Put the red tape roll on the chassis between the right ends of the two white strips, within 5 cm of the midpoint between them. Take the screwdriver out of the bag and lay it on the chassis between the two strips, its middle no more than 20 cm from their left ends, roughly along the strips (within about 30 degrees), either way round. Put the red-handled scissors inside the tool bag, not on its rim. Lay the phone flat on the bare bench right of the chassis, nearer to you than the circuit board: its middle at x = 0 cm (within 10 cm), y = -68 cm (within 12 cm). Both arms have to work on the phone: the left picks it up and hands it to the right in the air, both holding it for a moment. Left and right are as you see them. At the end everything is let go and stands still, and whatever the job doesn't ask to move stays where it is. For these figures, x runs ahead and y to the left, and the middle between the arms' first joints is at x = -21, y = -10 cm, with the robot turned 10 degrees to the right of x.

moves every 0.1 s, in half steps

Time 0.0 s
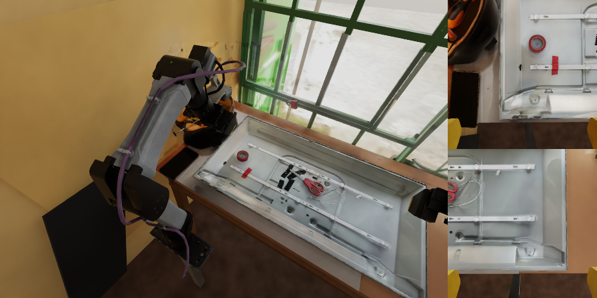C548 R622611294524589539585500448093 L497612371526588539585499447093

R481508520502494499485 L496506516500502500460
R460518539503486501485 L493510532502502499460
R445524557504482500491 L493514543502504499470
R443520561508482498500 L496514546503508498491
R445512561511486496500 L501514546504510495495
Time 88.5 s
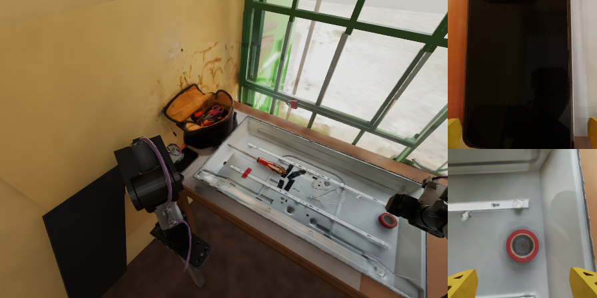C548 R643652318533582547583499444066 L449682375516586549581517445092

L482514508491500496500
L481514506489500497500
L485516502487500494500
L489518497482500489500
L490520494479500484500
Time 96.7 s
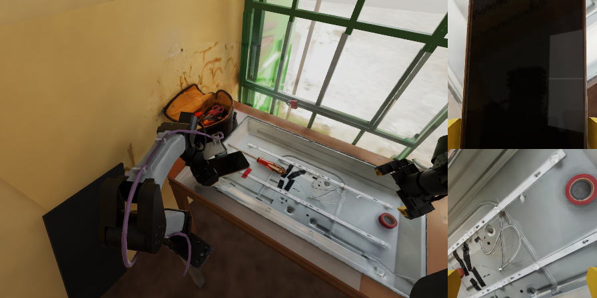C548 R625637327509592539533534412092 L495656358540590518543499410089

R468498505493516525500 L575480498510504490490
R468500505494516526500 L572480500509502488490
R465500504494518526500 L577480502509502488490
R464498505494520529500 L594480499509506488490
R468498505494516526500 L580480503509504488490
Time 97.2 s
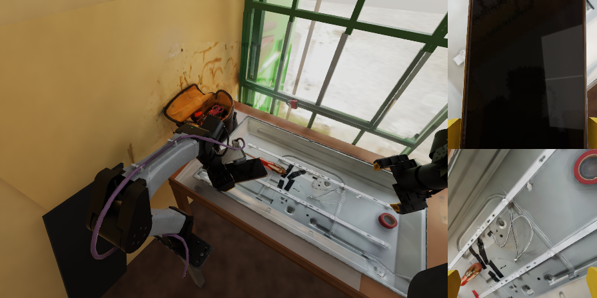C548 R621634329504592539520538410092 L509656353542590512532498405089

R468496505494516526500 L580478507509502488490
R465498504493516527500 L587472510512502484490
R462496506494518529500 L604468509512506484490
R465500504493514525500 L591462514512504481490
R457504502493516525500 L594456520514502480490
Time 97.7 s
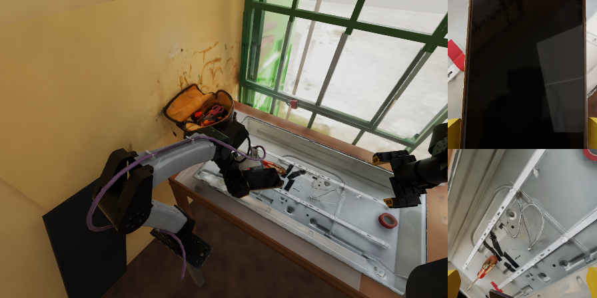C548 R618632331498592540508540409092 L521659349540591507524497403089

R448506502493516525500 L600454517513504479490
R438506505493516527500 L616456509513508479490
R448506502492514523500 L598456510512506477490
R450514497490512519500 L598456510512504477490
R451520496491510517500 L604454509510506478490
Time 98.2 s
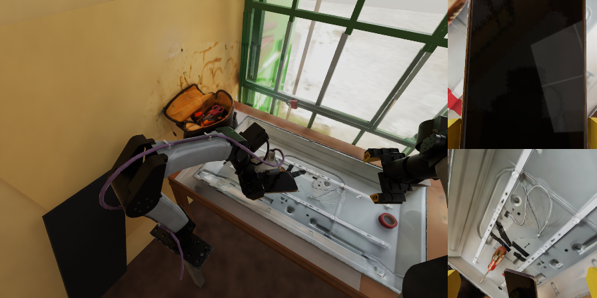C548 R611632334493591540499540408092 L533659347540591505517498401089

R444528495488508516500 L622454504510510478490
R453524495491506512500 L604456505509508476490
R464522498492506509500 L601456504509506476490
R472524500491506505500 L605454502508506477490
R472530500489504504500 L624454498506510478490
